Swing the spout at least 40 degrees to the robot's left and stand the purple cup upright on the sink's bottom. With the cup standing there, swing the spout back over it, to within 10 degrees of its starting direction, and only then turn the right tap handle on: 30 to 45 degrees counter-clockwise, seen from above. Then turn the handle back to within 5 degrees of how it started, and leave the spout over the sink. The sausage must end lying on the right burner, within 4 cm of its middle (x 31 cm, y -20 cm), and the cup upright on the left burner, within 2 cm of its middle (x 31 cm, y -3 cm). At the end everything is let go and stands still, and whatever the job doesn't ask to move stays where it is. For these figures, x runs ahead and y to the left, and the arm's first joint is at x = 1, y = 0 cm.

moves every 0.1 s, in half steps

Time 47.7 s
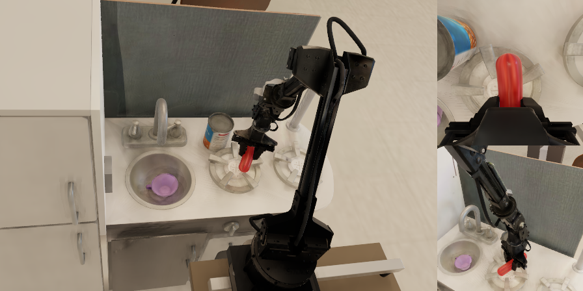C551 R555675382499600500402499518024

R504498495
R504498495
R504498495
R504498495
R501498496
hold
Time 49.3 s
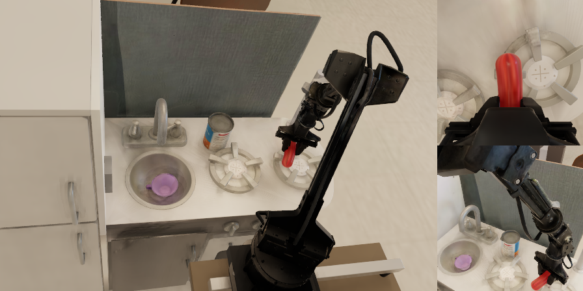C551 R583672387499600501402499519024

R591518511500508500490
R550542504
R523558503
R507552501
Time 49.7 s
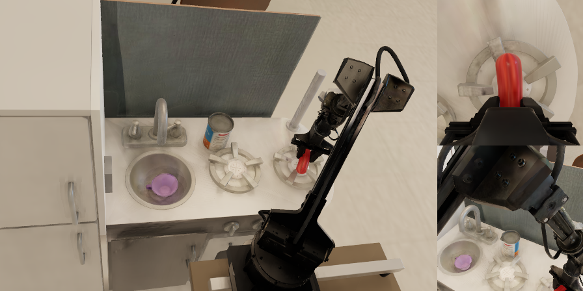C551 R592680388498600499402498522024

R503534500
R505520504
R505512504
R502510501500500497521
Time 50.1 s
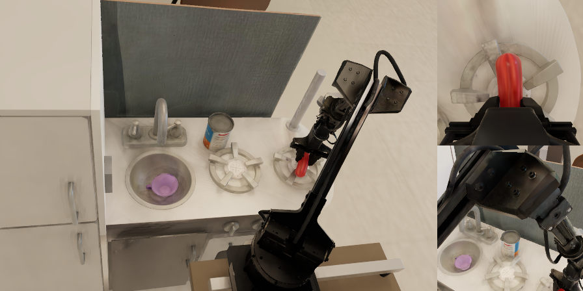C551 R593682388498600499402498522027

R499508502500500500521
R497508500500498500514
R498504503
R499502504
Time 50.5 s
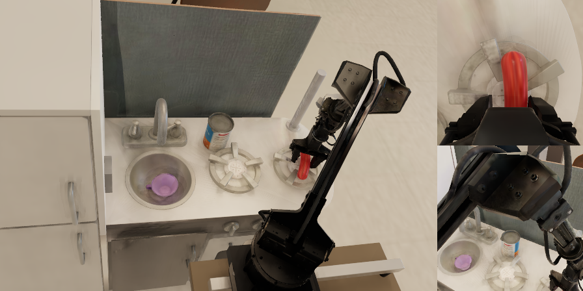C551 R593683388498600499402499521044

R498502503
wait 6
R500484500
R500468500
R485450496500504500500
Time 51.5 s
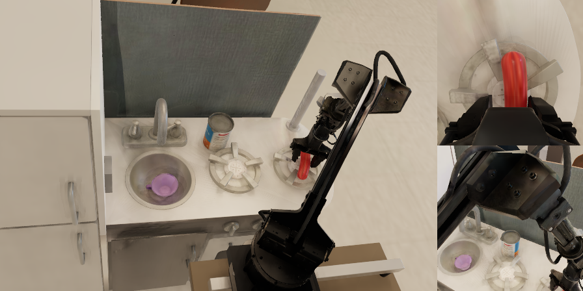C551 R593681388498600499403499522044

R472436490
R436458478500508500494
R400482472500512500494
R375496468500508500500
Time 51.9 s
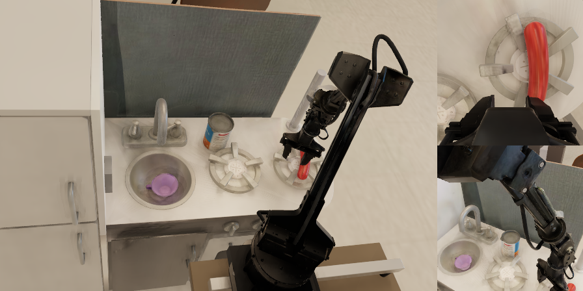C551 R581675382499600498405499532039

R366500463500508500500
R367500461499510502500
R365502462497508500500
R365502462500508500500
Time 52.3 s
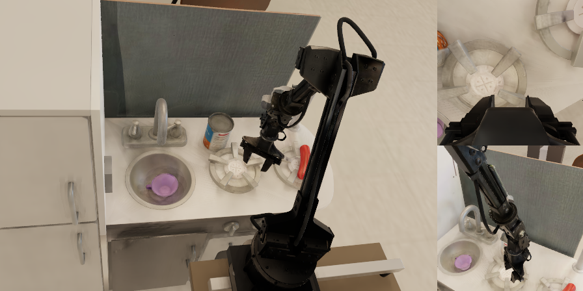C551 R556675375500600498410501544039

R364502459500508500500
R365512457499506502500
R367520459499504502500
R377536459
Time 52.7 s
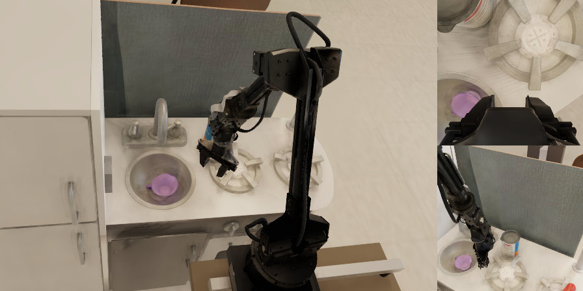C551 R531677369500600500415500552039

R387550462498496499500
R420544472
R449532480498494499500
R477516490
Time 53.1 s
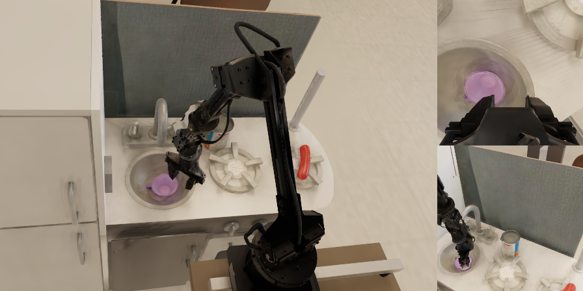C551 R518685365500600499415501552039

R492506497
R497500498
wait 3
R490518500
R485538503498500499500
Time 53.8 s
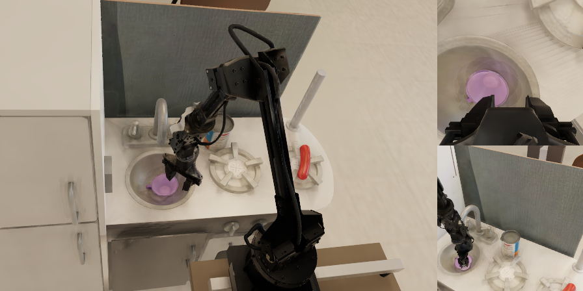C551 R516687365500600499415501552039

R485548503
R490550500497498498500
R493542499
R494534501498500496500
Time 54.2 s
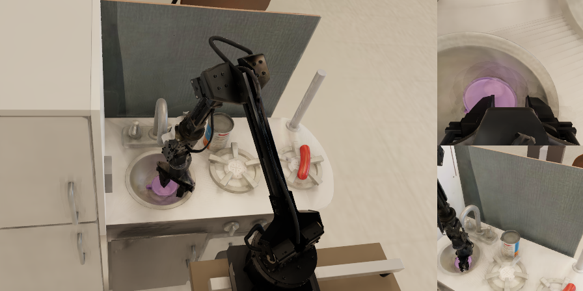C551 R514696366501600498415502552039

R497522500
R500514500
R500506500497498498462
R502504497497498498462
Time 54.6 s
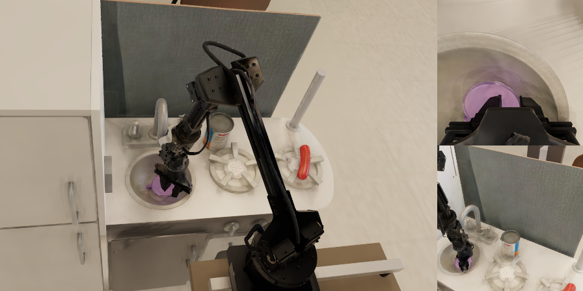C551 R513698367502600498415503552016

R500500500500498500478
R501502498498498499492
R504502498498498499492
R503502500500498500493
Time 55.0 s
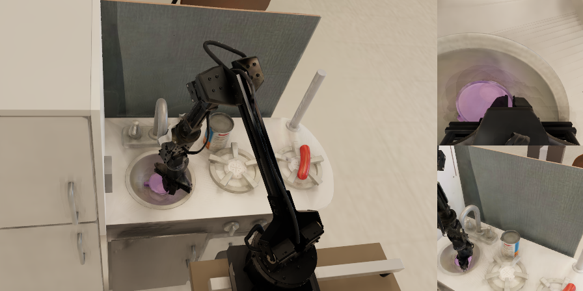C551 R513698367502600498415503552009

R504482495
R507460495
R522420492502500501493
R542390485502500504500
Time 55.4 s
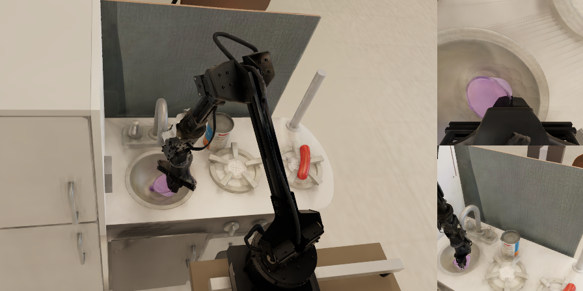C551 R516689364503600497414504550004

R538402494503500505500
R532432502503504505500
R519466502
R513490500
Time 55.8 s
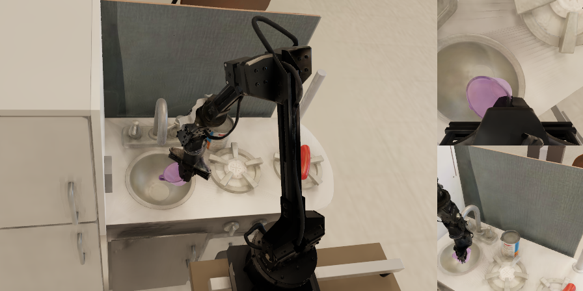C551 R520677364500600499413500550004

R506498499
R506498499
R506498499
R506498499
R504498501
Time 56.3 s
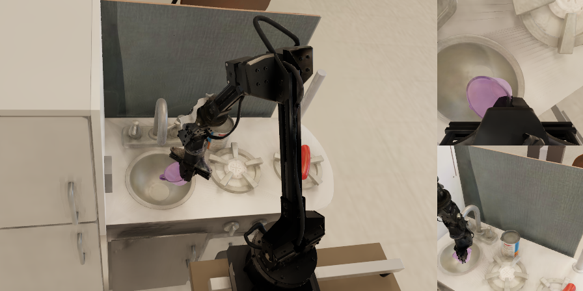C551 R520677364500600499413500550004

hold
hold
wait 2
R509496505500496503497
R518492509499490507497
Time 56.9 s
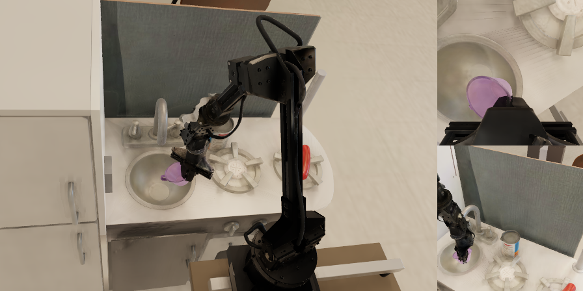C551 R521677364498600498412499547004

R543486524499484517497
R565480531499476524497
R583476540502476530497
R590474544504476531497
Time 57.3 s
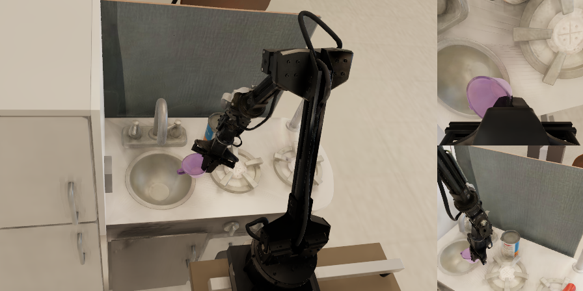C551 R532673368479598494405481524004

R594476546505478529497
R591478549508478532497
R588502544507488523497
R586522540504496514497
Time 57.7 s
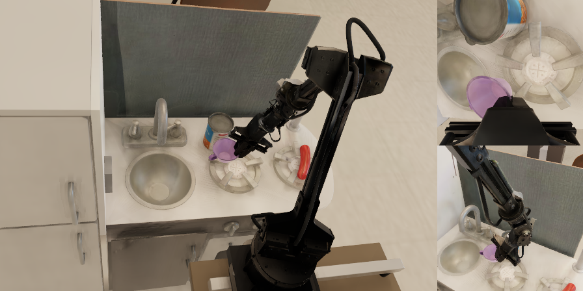C551 R548669378461592494408461505004

R559534522499498507497
R542532515
R519518505
R507508501
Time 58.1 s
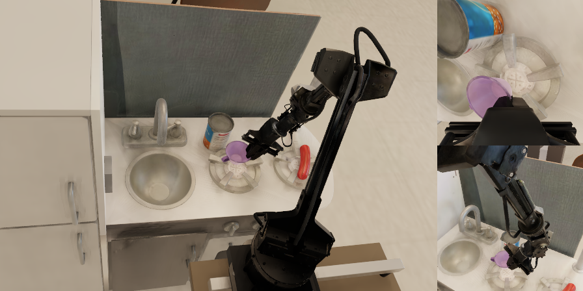C551 R554673380459591495409459506004

hold
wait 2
R506512502
R512520502497498500497
R513528500494500501497
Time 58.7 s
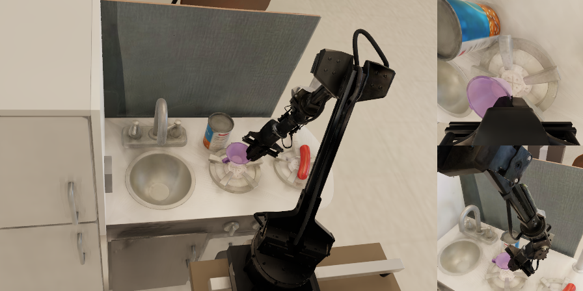C551 R555676381458591494409458506004

R511532499
R508528496
R506522499
R502514501
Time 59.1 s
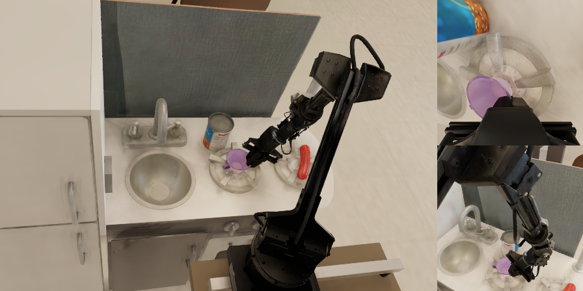C551 R556680380457590491410458507004

R502510501
R502506501500498497523
R503504502500500500523
R503502502501500498516
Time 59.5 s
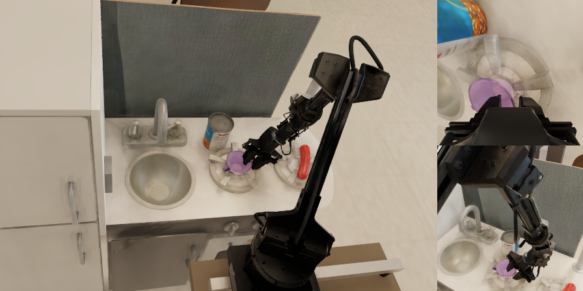C551 R557681380458590491409458506025

hold
hold
hold
hold
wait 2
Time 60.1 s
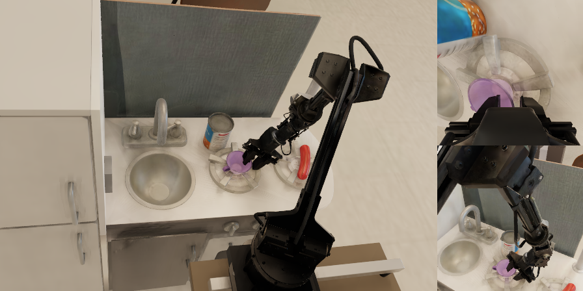C551 R557681380458590491409458506026

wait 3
R504488501
R510474503
R523444503501500496500
R536416503503502490500
